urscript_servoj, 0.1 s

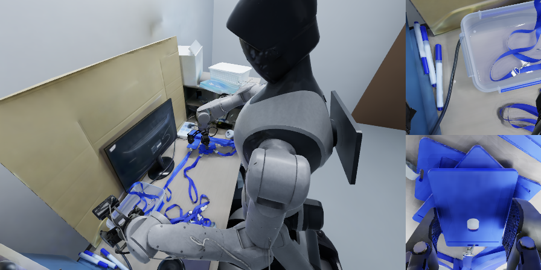R joints -29 -31 9 -85 -16 -1 71, 358 -350 27, -10 2 -99, 50 -86 -7, 64. L joints 83 -85 -118 -116 61 -34 -71, 451 350 218, 77 -21 -61, -25 -97 3, 121. Camera 72 552 856, 26 -75 -61, -94 -33 0
servoj([-0.5001, -0.5386, 0.1623, -1.4859, -0.2868, -0.0201, 1.2399]) # right
rq_move(120) # right
servoj([1.4534, -1.4897, -2.0552, -2.0266, 1.0680, -0.5899, -1.2351]) # left
rq_move(0) # left

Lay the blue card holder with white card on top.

rq_move(131) # right
